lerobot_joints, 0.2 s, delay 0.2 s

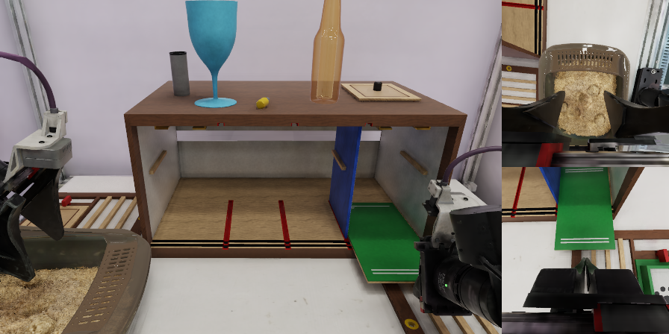R joints 22 64 6 27 18 10, 273 -249 42, 88 2 -47, 2 -100 0, 0. L joints 18 85 65 -80 41 106, 232 295 141, 8 -67 -74, -99 -12 0, 86. Camera -145 6 425, 92 2 -40, 2 -100 0
{"right_j1.pos": 22.4, "right_j2.pos": 63.5, "right_j3.pos": 6.3, "right_j4.pos": 26.9, "right_j5.pos": 18.1, "right_j6.pos": 10.3, "right_grip.pos": 0, "left_j1.pos": 18.5, "left_j2.pos": 84.9, "left_j3.pos": 64.5, "left_j4.pos": -80.2, "left_j5.pos": 41.2, "left_j6.pos": 106.0, "left_grip.pos": 99}

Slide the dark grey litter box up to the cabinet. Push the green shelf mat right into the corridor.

{"right_j1.pos": 22.5, "right_j2.pos": 70.3, "right_j3.pos": 4.7, "right_j4.pos": 42.7, "right_j5.pos": 18.9, "right_j6.pos": 9.0, "right_grip.pos": 0, "left_j1.pos": 17.3, "left_j2.pos": 85.4, "left_j3.pos": 60.0, "left_j4.pos": -72.3, "left_j5.pos": 41.1, "left_j6.pos": 105.0, "left_grip.pos": 99}
